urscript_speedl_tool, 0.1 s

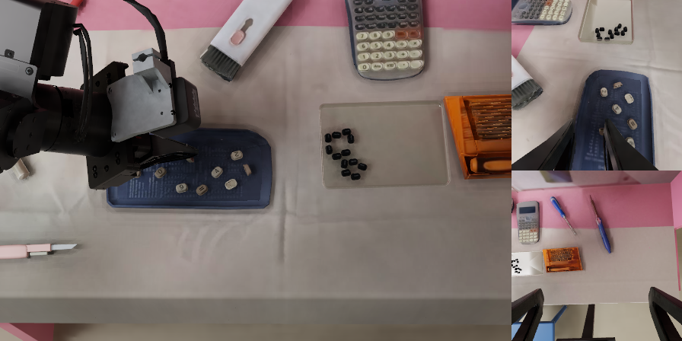R 360 532 281, 0 87 48, 100 2 -2, 98. L -93 797 320, 74 66 14, 15 5 -99, 29. Camera 835, -3 94 34, 100 3 0

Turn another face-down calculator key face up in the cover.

speedl(in_tool([0.000, 0.000, 0.000, 0.00, 0.00, 0.00]), a=5) # right
rq_move(0) # right
speedl(in_tool([0.000, 0.000, 0.000, -0.01, 0.02, -0.03]), a=5) # left
rq_move(178) # left
